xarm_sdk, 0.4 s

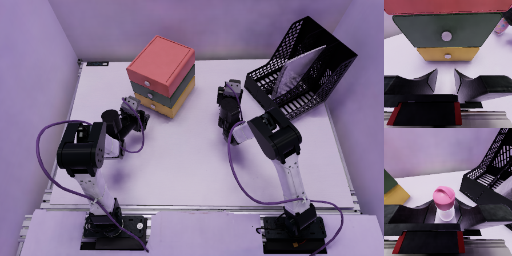R 530 -114 85, 99 -16 0, -16 -99 0, 43. L 429 241 63, 87 -44 -23, -45 -89 -2, 45. Camera -171 25 972, 50 2 -86, 1 -100 -1
right.set_servo_cartesian([529.6, -114.0, 84.6, 128.7, -89.7, 41.9])
right.set_gripper_position(441)
left.set_servo_cartesian([428.7, 241.0, 63.5, -175.1, -76.8, -31.8])
left.set_gripper_position(466)

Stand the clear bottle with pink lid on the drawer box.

right.set_servo_cartesian([528.1, -105.1, 119.7, 120.5, -86.8, 53.1])
right.set_gripper_position(0)
left.set_servo_cartesian([424.9, 238.1, 60.2, -180.7, -76.0, -27.2])
left.set_gripper_position(471)
